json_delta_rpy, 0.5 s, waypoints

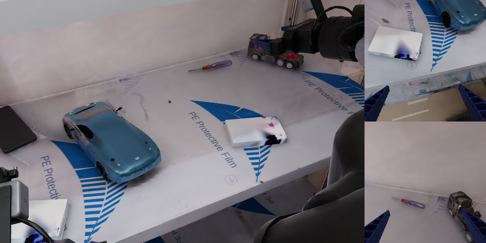R 536 -228 145, 96 13 -24, 13 -99 2, 103. L 271 407 91, 68 -31 -66, -33 -94 9, 103. Camera -61 405 553, 66 -41 -63, -53 -85 0

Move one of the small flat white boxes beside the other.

{"left": {"position": {"x": 66.4, "y": 0.6, "z": -21.6}, "rotation": {"roll": 2.4, "pitch": 6.0, "yaw": 9.3}}}
